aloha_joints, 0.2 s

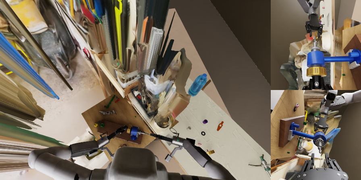R joints -7 64 -37 -99 -83 -27 -50, 282 -101 97, 23 97 -2, -24 8 97, 30. L joints -45 68 110 -107 41 7 47, 318 87 99, 58 -81 -1, -1 1 -100, 24. Camera 37 12 1202, 47 2 -88, 5 -100 1
[-0.782, 1.184, 1.920, -1.870, 0.723, 0.121, 0.826, 0.34, -0.116, 1.124, -0.647, -1.728, -1.457, -0.478, -0.878, 0.43]

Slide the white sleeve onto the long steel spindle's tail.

[-0.782, 1.184, 1.920, -1.870, 0.723, 0.121, 0.826, 0.00, -0.134, 1.168, -0.635, -1.730, -1.449, -0.472, -0.898, 0.43]
